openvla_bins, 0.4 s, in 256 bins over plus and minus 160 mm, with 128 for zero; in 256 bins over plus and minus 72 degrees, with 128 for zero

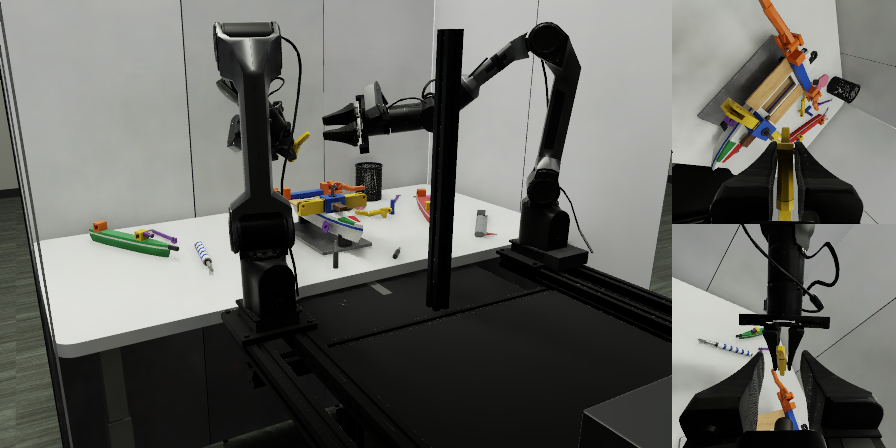R -15 -203 1238, -99 11 10, -4 -85 53, 31. L -101 -159 1298, 40 51 76, 3 -84 55, 13. Camera 453, -1 -96 -29

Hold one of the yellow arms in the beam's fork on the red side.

128 128 128 128 128 128 78 129 124 129 128 129 127 0
